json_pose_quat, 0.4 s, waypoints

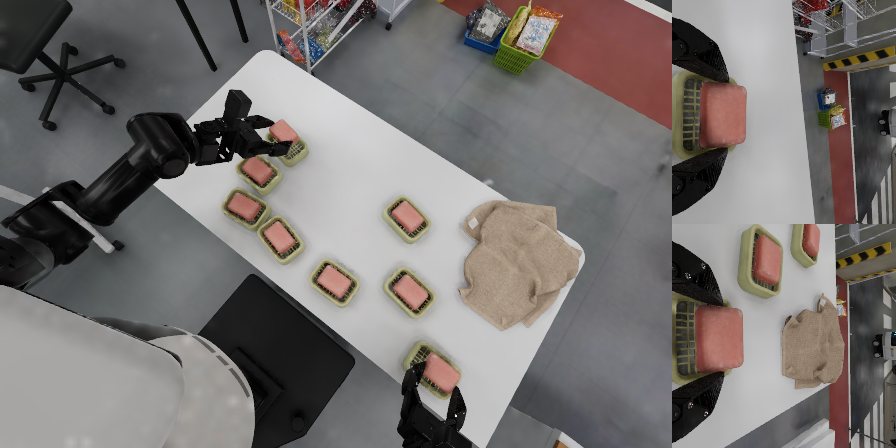R 305 -377 76, 79 0 -61, 0 -100 0, 79. L 559 314 78, 78 -13 -61, -17 -98 -1, 78. Camera 263 -115 839, 22 18 -96, 62 -79 -1
{"right": {"position": [0.305, -0.377, 0.076], "rotation": [0.000, 0.898, -0.002, 0.440], "gripper": 0.079}, "left": {"position": [0.559, 0.314, 0.078], "rotation": [0.035, 0.894, -0.080, 0.440], "gripper": 0.078}}

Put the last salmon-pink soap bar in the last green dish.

{"right": {"position": [0.302, -0.377, 0.045], "rotation": [-0.001, 0.899, -0.002, 0.438], "gripper": 0.062}, "left": {"position": [0.558, 0.314, 0.047], "rotation": [0.042, 0.895, -0.085, 0.437], "gripper": 0.062}}
